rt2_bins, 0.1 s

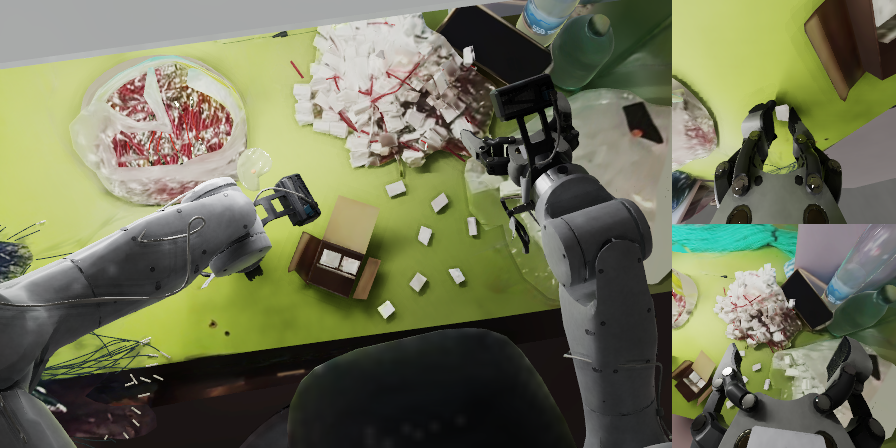R 455 -243 179, 79 12 -60, 15 -99 0, 121. L 364 132 14, 0 0 -100, -94 -33 0, 15. Camera 187 32 1277, 15 -3 -99, -19 -98 0

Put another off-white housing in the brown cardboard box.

0 128 128 128 128 128 128 0 126 123 138 128 127 121 255
